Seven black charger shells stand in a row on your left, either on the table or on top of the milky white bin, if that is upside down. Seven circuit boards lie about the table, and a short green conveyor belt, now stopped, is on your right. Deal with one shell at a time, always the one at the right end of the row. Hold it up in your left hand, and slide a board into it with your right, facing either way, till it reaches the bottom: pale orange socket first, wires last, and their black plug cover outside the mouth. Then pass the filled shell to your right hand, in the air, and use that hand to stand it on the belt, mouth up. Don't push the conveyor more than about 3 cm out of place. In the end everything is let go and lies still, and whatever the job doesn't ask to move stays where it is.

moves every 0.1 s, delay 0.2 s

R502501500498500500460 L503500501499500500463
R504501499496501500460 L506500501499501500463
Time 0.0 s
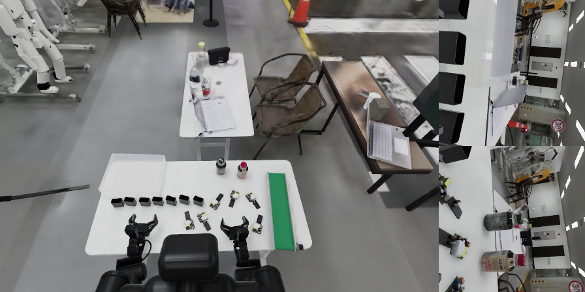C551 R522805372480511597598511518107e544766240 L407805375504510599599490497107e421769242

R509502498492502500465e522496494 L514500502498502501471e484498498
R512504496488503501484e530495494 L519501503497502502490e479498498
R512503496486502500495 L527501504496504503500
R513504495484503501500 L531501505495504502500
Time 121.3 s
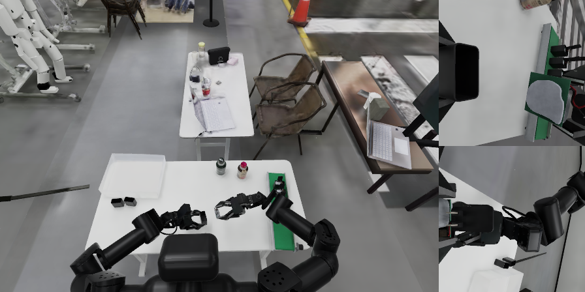C551 R501774360410540485477485596046e597723304 L485804363582552523527501404056e384751289

R490499498492507505490 L517497494500507500490
R494500498496504503490 L510498498500503500490
R497500499497503502490 L508499498500503500490
R497499500497503502490 L508499497500504500490
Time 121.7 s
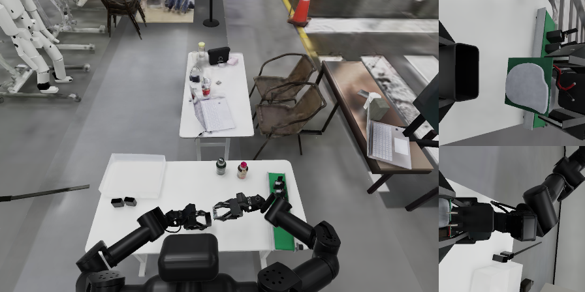C551 R498774359407534489486493599046e598724302 L491803361584552516519500402056e387753292

R496499499497503502490 L508498498500503500490
R496500499497503502490 L507499498500503500490
R497500499497503502490 L507499498
R497500499497502502490 L507499498500503500490
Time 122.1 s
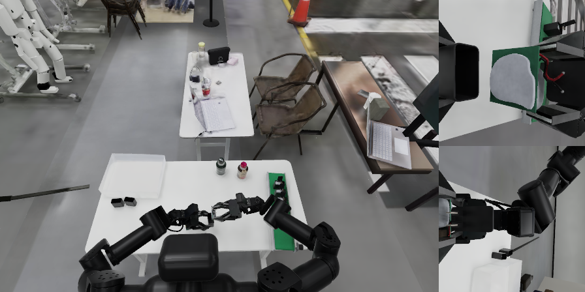C551 R496774359405531492491497600046e598724302 L494802360585552512514500401056e389753294

R497499499498502502490 L507499497500503500490
R498499500 L504499499
R498499499
R499498500
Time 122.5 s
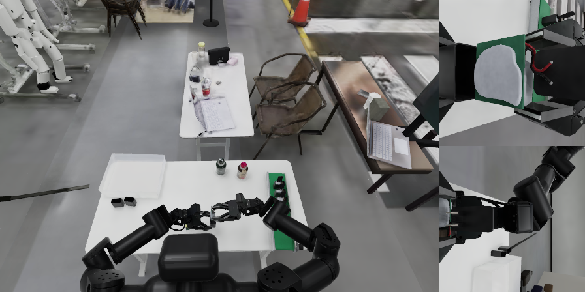C551 R496775359405529494494500600046e598725301 L497802359585552509511500401056e390753295

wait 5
R501502501500498500490
R502505501500496499490
R501507502501495499490
R501506502502495500490
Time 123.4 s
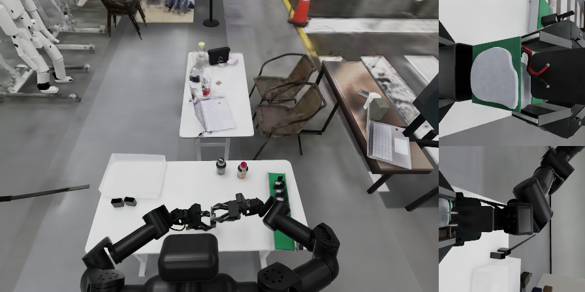C551 R496776359405529491491501600046e597725302 L497802359585552509511500401056e390753295

R500506502501497500490
R500507501
R500507500
R500508500
